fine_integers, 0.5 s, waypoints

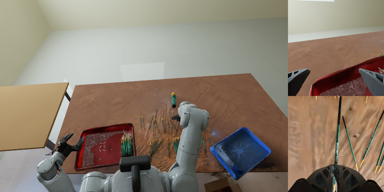R 494 -349 87, 26 -1 -97, 0 100 -1, 4. L 357 409 217, 89 -35 -28, -37 -93 -1, 79. Camera -120 -42 1152, 65 -3 -76, -8 -100 -3
49445,-34904,8720,-23,28781,-133,369,35714,40923,21748,23125,-4492,17314,7880

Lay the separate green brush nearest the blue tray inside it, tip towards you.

46780,-39557,21612,8722,27474,-1317,0,35714,40923,21748,23125,-4492,17314,7880
